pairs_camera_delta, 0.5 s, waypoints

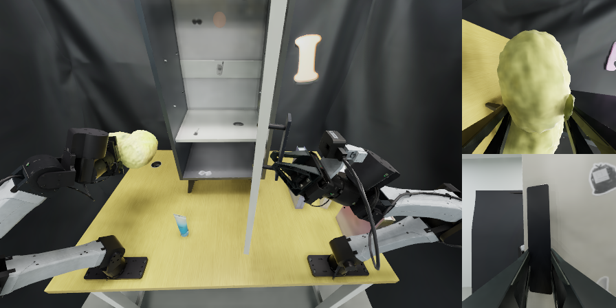R 95 15 349, -88 -39 -25, 4 -60 80, 30. L -389 -10 589, -22 -29 93, -1 -95 -30, 76. Camera 723, 0 -79 -61

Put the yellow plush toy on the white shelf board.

R: position x=+25 y=+5 z=-10 rotation rx=+0.5 ry=-4.9 rz=-2.6 grip=-30 | L: position x=+1 y=-11 z=-23 rotation rx=+3.3 ry=+2.7 rz=-0.7 grip=-40
